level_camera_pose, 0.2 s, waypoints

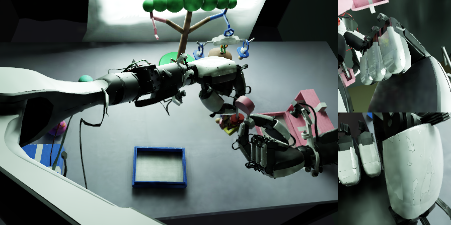R 239 538 347, -70 -21 69, 72 -25 65, 9, tips 15 89 76, 15 53 79, 21 74 13, 40 72 5, 56 71 -7. L 217 537 381, 72 35 -59, 68 -23 70, 0, tips 27 -82 73, 27 -55 75, 20 -73 15, 36 -72 4, 53 -71 -8. Camera 702, 9 83 55, 99 -11 0
R560635337430479569572475565009t500500500i500500500m500500500r500500500l500500500 L554634345572535441568477570000t500500500i500500500m500500500r500500500l500500500

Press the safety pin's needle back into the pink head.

R560635337431480569572475565000 L556633344572533439569476569000
